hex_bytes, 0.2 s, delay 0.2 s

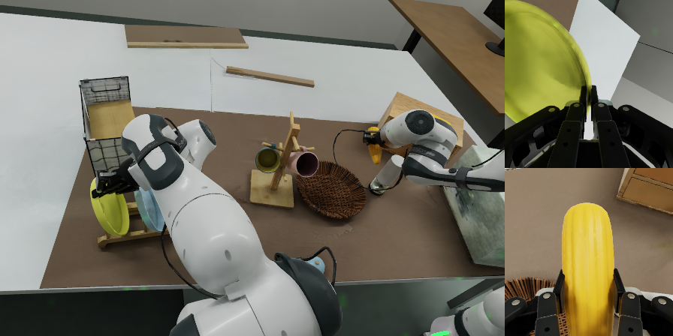R 598 769 885, 17 79 59, 98 -8 -17, 45. L -263 747 523, -75 65 -13, -56 -72 -40, 7. Camera 966, 14 74 66, 98 -18 0

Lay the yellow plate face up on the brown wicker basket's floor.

90D88C8617DF7EE839EEA7AE8FF7508047FC807FEF
